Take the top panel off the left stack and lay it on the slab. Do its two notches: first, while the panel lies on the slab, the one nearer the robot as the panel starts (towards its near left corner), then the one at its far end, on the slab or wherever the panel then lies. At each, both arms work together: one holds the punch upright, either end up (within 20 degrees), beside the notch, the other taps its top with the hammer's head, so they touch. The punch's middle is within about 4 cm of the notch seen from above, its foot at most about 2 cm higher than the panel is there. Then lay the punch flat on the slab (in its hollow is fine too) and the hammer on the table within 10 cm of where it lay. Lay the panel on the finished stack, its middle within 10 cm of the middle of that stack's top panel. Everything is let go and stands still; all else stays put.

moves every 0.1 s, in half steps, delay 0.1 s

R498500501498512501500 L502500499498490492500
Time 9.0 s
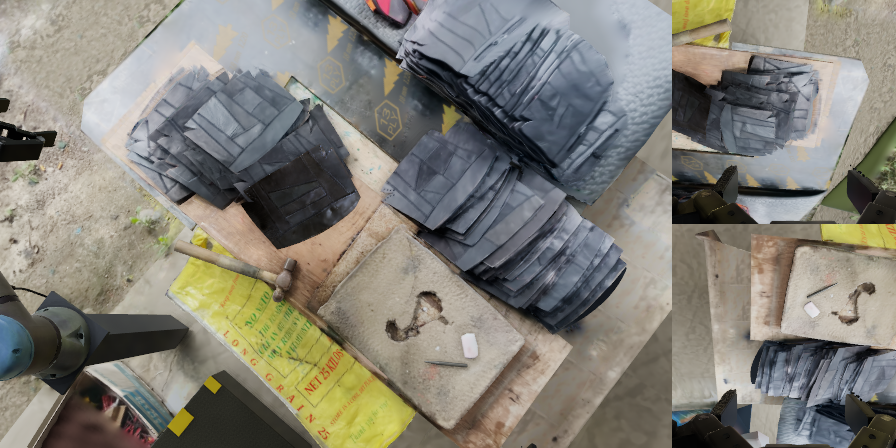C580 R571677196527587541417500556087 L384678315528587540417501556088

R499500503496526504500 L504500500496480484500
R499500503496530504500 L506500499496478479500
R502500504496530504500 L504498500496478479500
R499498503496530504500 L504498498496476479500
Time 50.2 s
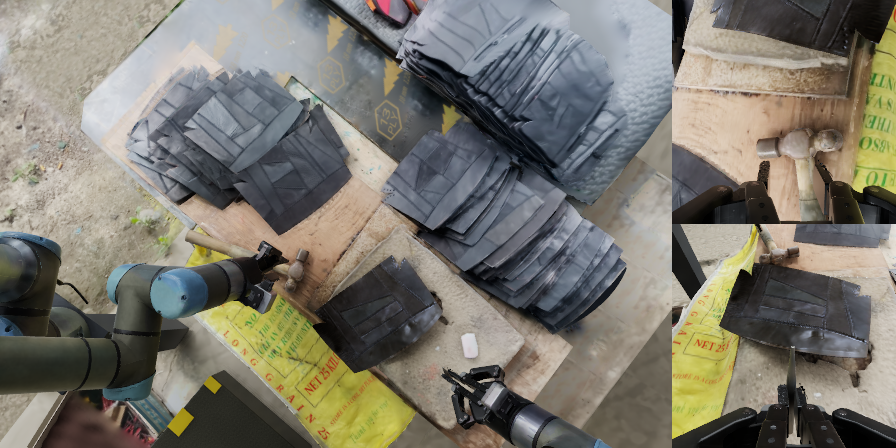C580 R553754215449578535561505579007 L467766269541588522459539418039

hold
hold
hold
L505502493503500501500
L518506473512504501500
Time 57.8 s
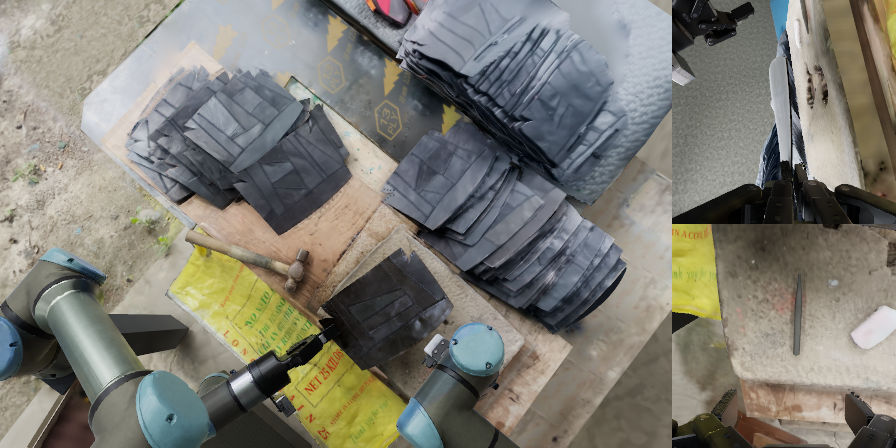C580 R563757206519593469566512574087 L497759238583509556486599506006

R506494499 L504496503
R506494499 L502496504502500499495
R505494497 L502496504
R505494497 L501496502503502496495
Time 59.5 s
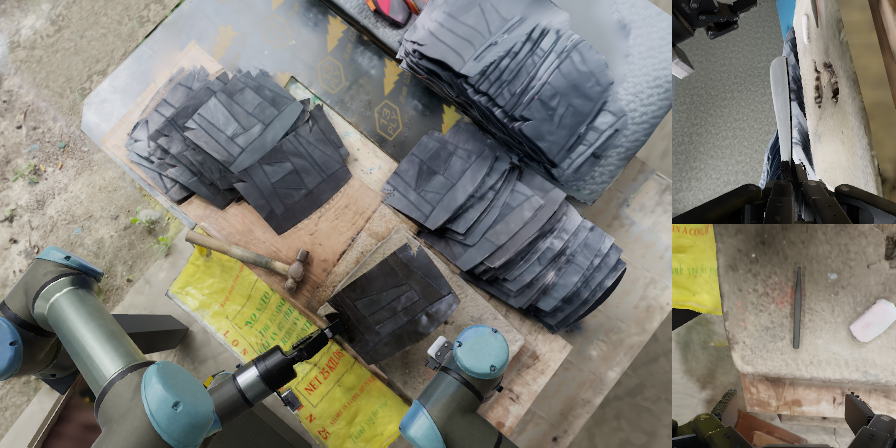C580 R564755205519593469567511574087 L502757242583507556488599506006

L615458671477494498495
L606448706474492497495
L585442722471492497495
L557440715471492497495
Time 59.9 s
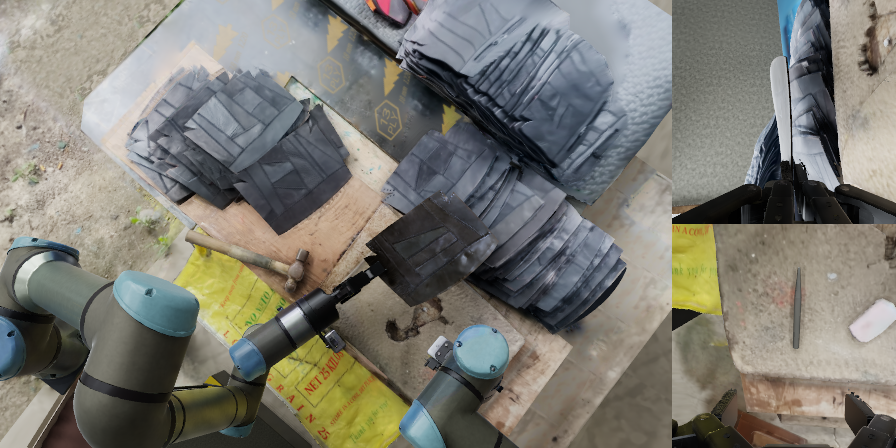C580 R564755205519593469567511574087 L522750274581515557489599490006

L532448683476494496495
L512462622486496498495
L503482555495498498495
L501494511
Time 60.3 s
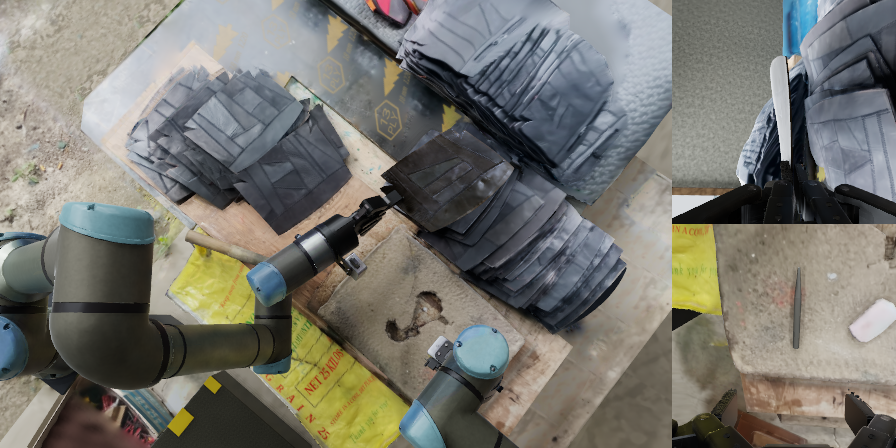C580 R564755205519593469567511574087 L528742304579521558491597477006

hold
hold
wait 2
L500512500496500502495
L499524498496500504495
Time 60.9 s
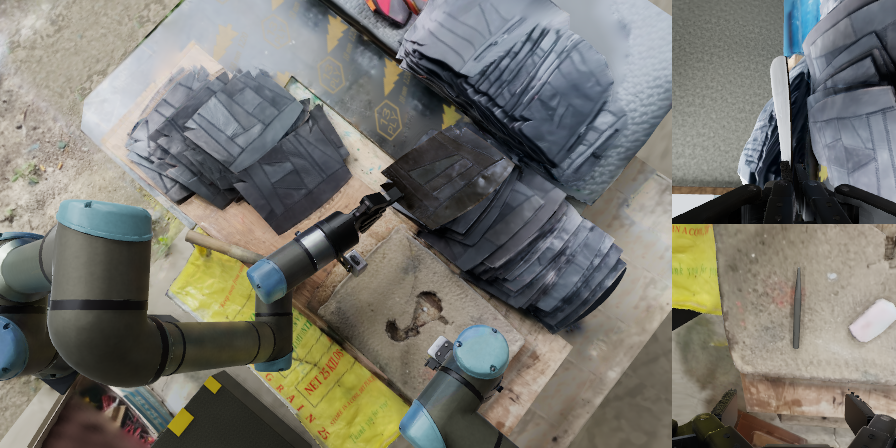C580 R564755205519593469567511574087 L528741304579521558491597477006

L499534498495502507495
L497536499495502507495
L498534501495502507495
L498534501495500507495
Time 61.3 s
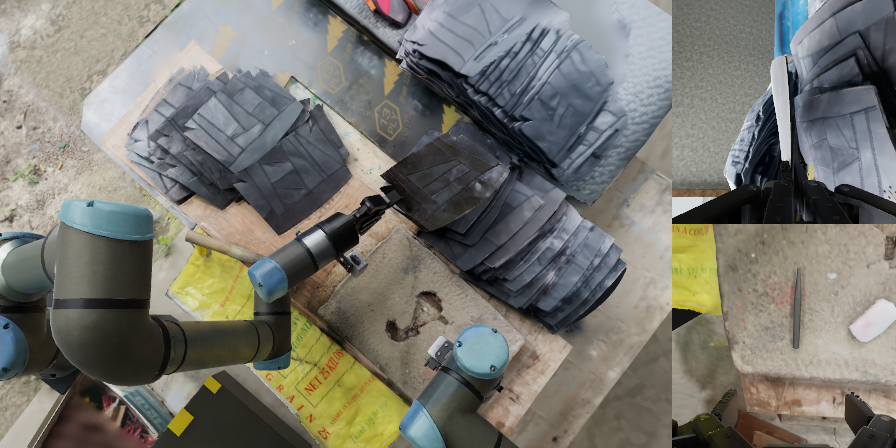C580 R564755205519593469567511574087 L528747304579526556488596474006

L498534501495500507495
L497536499495500507495
L497536499495502507495
L498536501495502507495
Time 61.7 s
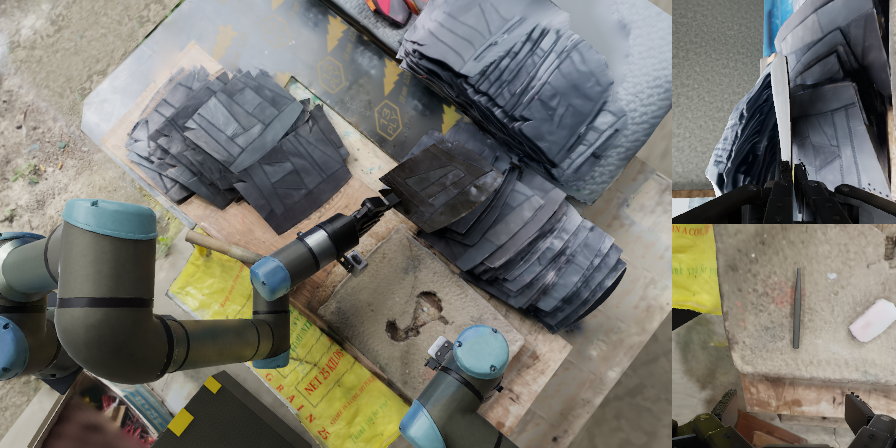C580 R564755205519593469567511574087 L528752304577531555484594471006

L498536501495502507495
L497536499496502509495
L497536499496502509494
L497538499494500510493
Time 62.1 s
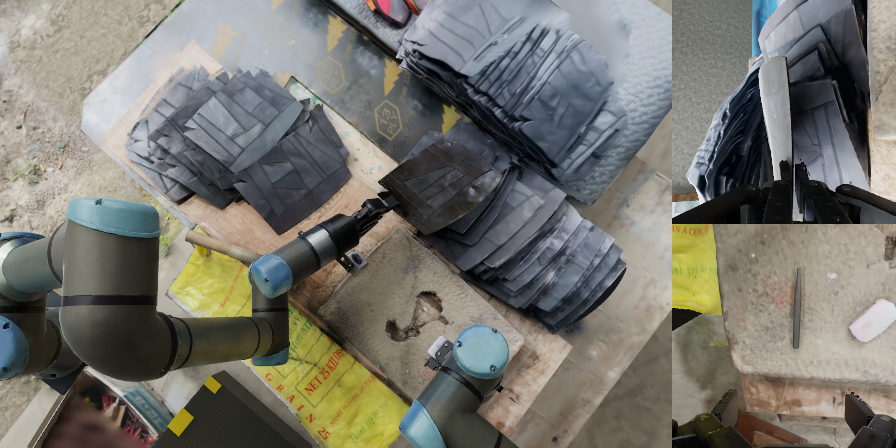C580 R564755205519593469567511574087 L528758304577536553479592468007

L497538499493500508515
L497536499493502508514
L496536500492502511513
L496536500491502513500
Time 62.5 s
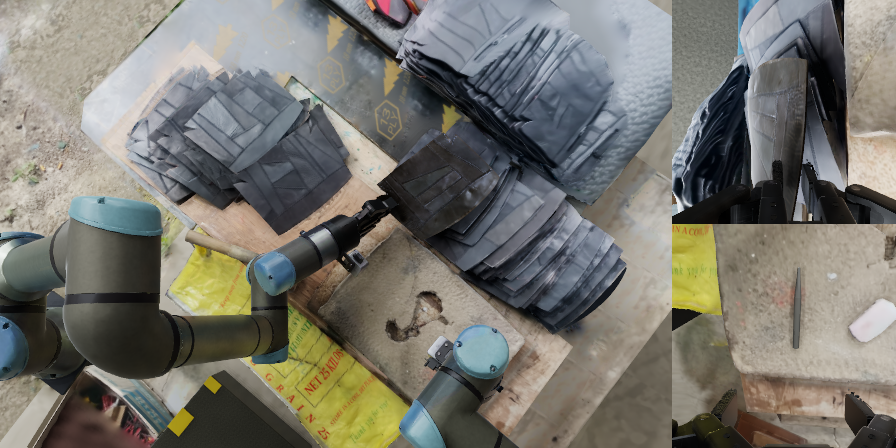C580 R564755205519593469567511574087 L527764304575542551474590464020

L495534498491502513500
L496530497490502512500
L490522494491502509500
L487516491493502508500
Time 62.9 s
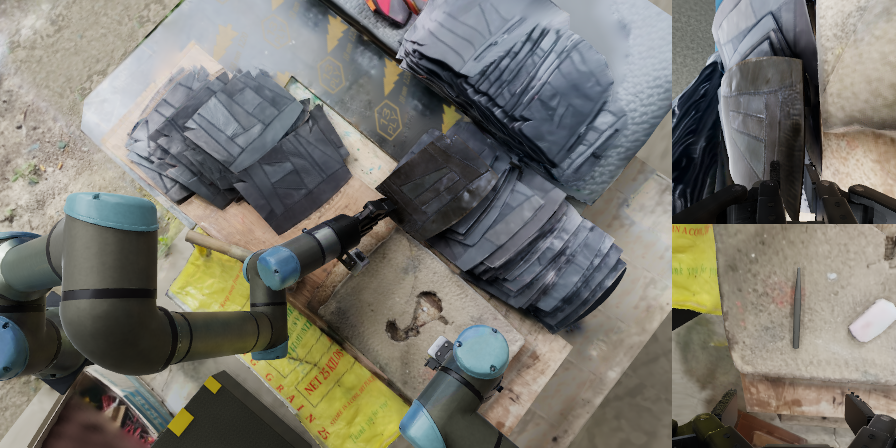C580 R564755205519593469567511574087 L526771303572551547467585460022

L479508486495502507500
L478506482495500507500
L478498482496500504500
L480494483
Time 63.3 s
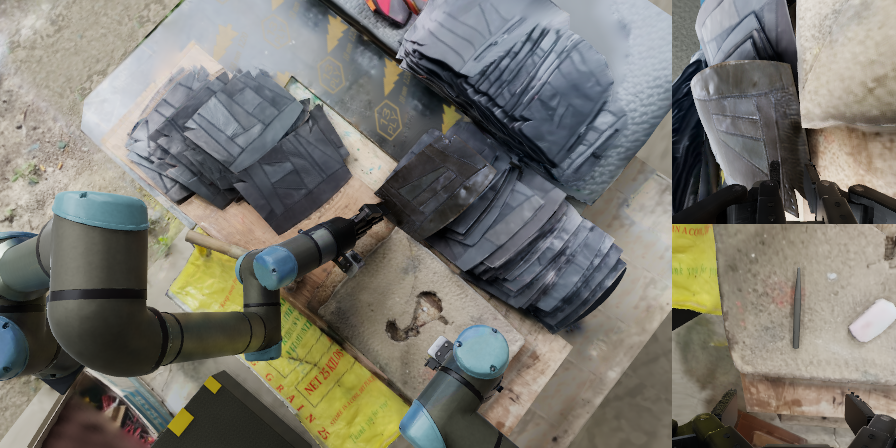C580 R564755205519593469567511574087 L523773300570556545462582457022

L485482488
L490476489
L492468493
L492470493
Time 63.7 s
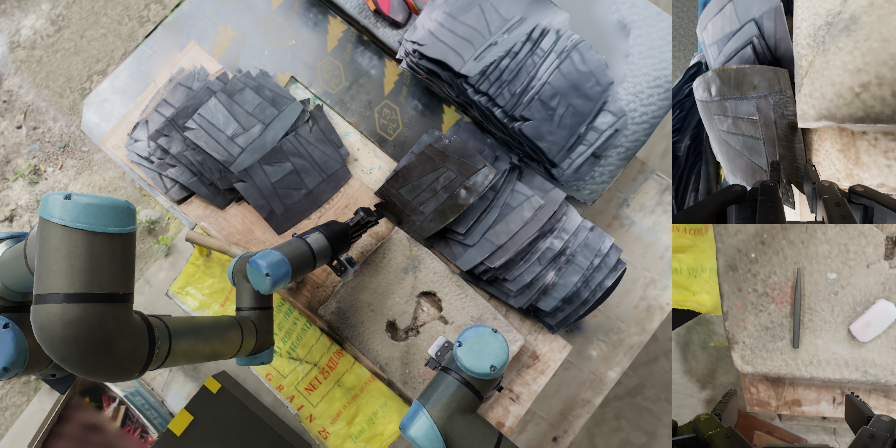C580 R564755205519593469567511574087 L520770298569556545462581456022

L490468494498500501540
L493468495498500501540
L493466495498500501540
L493468495500500500540
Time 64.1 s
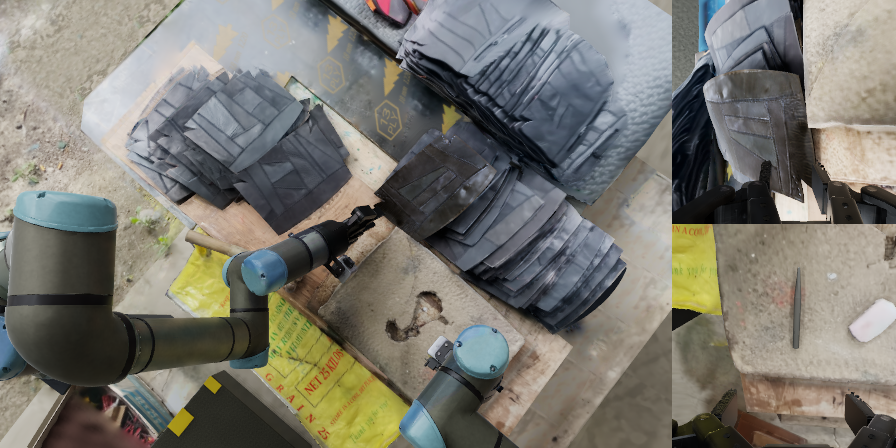C580 R564755205519593469567511574087 L519765297569557544462581455043

L493468495500500500539
L493468495500500500526
L496478496500500500513
L496490497
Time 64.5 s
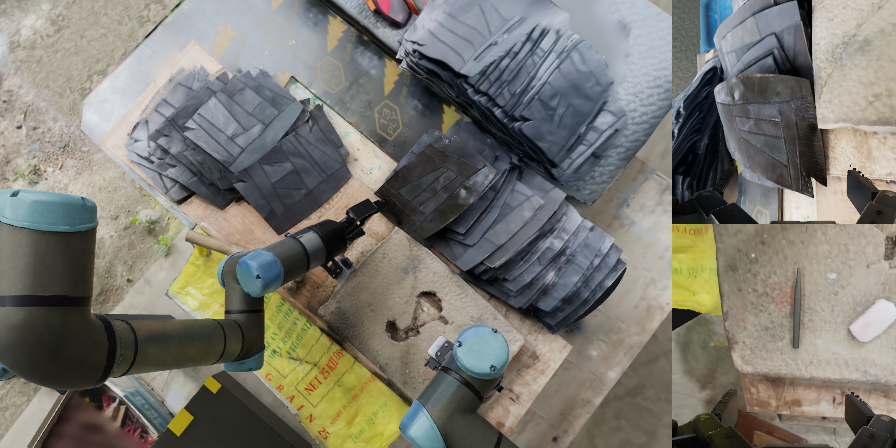C580 R564755205519593469567511574087 L518759296569557544462581455088

hold
hold
hold
hold
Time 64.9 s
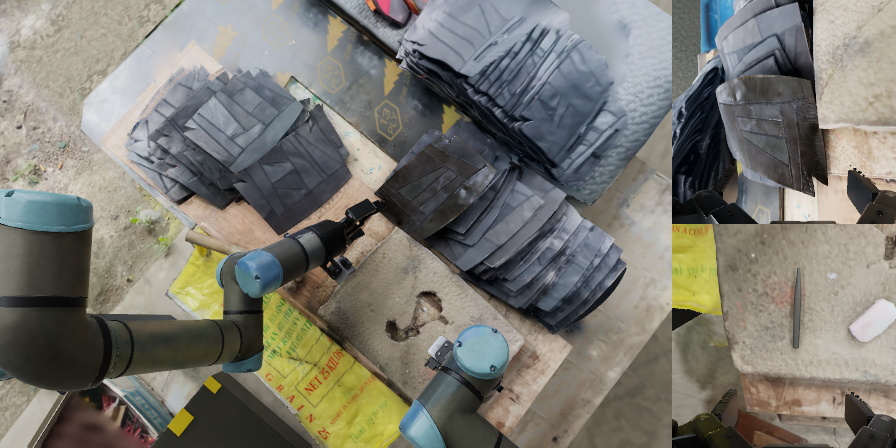C580 R564755205519593469567511574087 L518759296569557544462581455088

hold
hold
hold
hold
